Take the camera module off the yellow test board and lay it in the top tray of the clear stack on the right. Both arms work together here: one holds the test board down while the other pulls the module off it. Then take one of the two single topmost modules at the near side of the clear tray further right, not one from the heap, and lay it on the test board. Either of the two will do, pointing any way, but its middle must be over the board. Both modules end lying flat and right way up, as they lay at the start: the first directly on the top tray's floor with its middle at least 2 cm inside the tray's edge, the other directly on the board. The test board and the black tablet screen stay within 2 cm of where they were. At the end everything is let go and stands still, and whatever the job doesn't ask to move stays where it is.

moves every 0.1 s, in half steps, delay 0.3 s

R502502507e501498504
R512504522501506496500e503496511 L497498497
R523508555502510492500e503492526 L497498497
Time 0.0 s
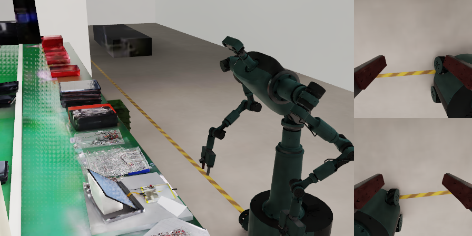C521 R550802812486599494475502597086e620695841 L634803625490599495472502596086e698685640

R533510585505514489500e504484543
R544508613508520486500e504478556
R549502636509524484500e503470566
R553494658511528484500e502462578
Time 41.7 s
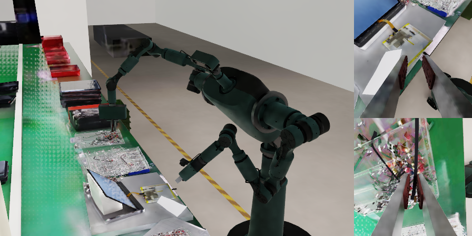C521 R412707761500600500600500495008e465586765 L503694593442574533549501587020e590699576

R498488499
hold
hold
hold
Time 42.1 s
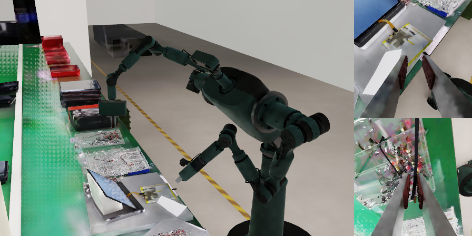C521 R412702761500600500600500495008e468583766 L503694593442574533549501587020e590699576

L498500504504500500500e502500501
L496500518513498500500e506502501
L494498535522496500500e513504502
L494494550534496498500e519504502
L493488561546494497500e525506503
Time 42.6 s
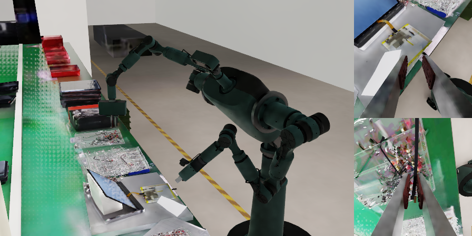C521 R412701761500600500600500495008e468583766 L502694594441573535549498587020e590699576

L494480568554492495500e530506503
L499472572562490490500e534506503
L501460572571488485500e539506503
L503450563578488480500e540504504
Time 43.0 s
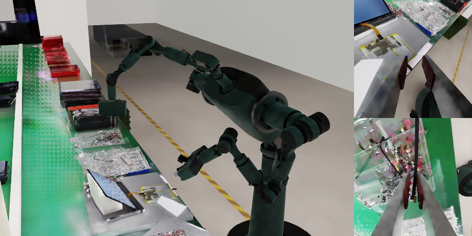C521 R412701761500600500600500495008e468583766 L501691606440561552545472585020e595700577

L501442549585486476500e544504505
L500436533586484472500e547502505
L499434515588486469500e545502504
L495434496590488465500e542500505
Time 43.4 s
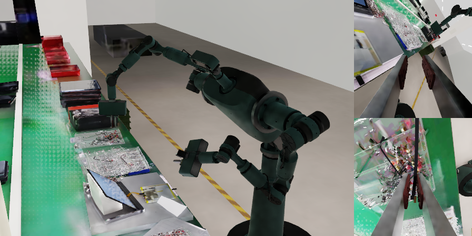C521 R412701761500600500600500495008e468583766 L500683619440536572533430563020e602701577

L492442476588488464500e542498505
L489452459583486466500e542498505
L487466447577488468500e540496504
L486478445569490471500e534496503
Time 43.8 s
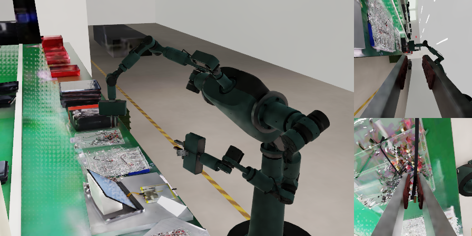C521 R412701761500600500600500495008e468583766 L499666622435494576504400496020e612701578

L486486445561492474500e528496502
L490494451550494479500e523496502
L494500462536494484500e517498501
L497502479520496492500e511498501
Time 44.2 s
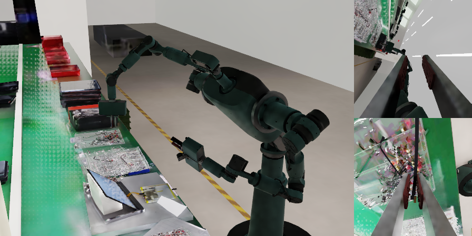C521 R412701761500600500600500495008e468583766 L496658611425471559485420442020e620700579

L499502493506500496500e504500502
hold
hold
hold
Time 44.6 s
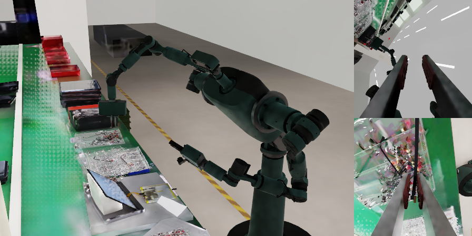C521 R412701761500600500600500495008e468583766 L495658604420466550480437425020e623700579

hold
R495498473497494501500e495498491
R483488397487476505500e488490474
R478474299473454509500e479484452
R496458215463438513500e472478433
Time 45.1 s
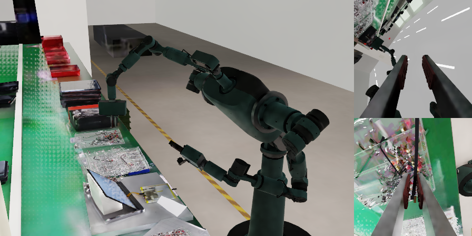C521 R412701760500600500600500495008e467582765 L495658604420467550479437425020e623700579

R539438156456424514500e471476417
R537462296474454508500e483486448
R574452289472450507500e483488443
R654414184453420510500e480484413
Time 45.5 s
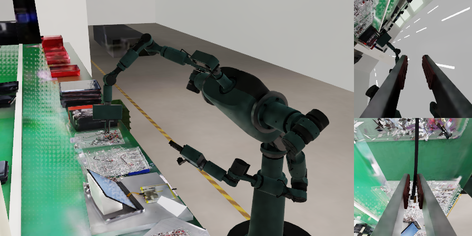C521 R409695721496598481596509525008e464579758 L495658604420467550479437425020e623700579

R612440299469450505500e488488441
R641438330472452502500e490492442
R730400274455426505500e489492417
R655436366472454502500e495494446
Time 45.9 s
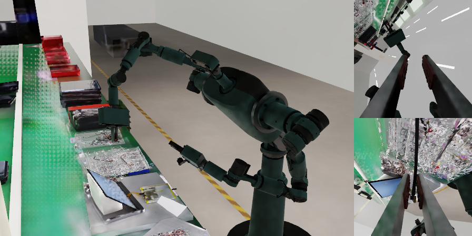C521 R431679656507587451569531565008e460575740 L495658603420467550479437425020e623700579

R649442407476462500500e496498452
R706416391465448499500e499498437
R693424422470454497500e500498445
R611454462483474498500e500500467
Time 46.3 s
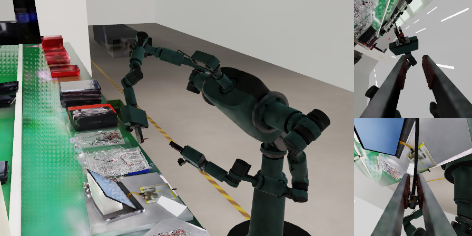C521 R467665622527574439540549577008e458574727 L495658603420467549480437425020e624700579

R541486489496490500500e500500487
R505498498
hold
hold
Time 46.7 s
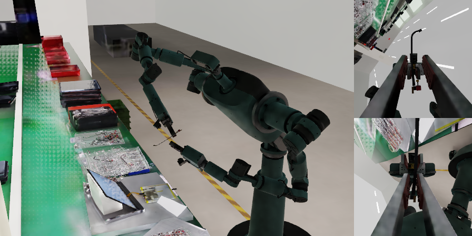C521 R499652608545563436520562575008e458573718 L495658603420467549480437425020e624700579

hold
L494498504
L488496507
L488496507
L490496506
